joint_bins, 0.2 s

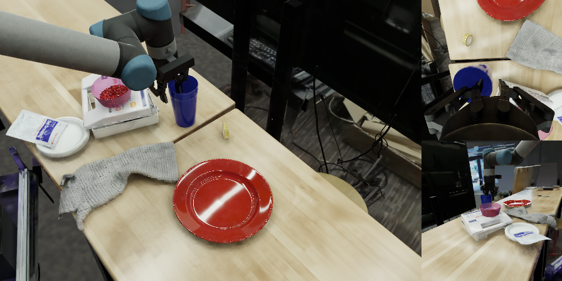R joints -171 -70 103 -128 -89 79, 570 227 131, 9 3 -100, -94 -33 -9, 40. Camera 418 -665 924, 19 64 -74, 96 -29 0

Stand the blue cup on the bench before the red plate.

128 128 128 128 128 128 0
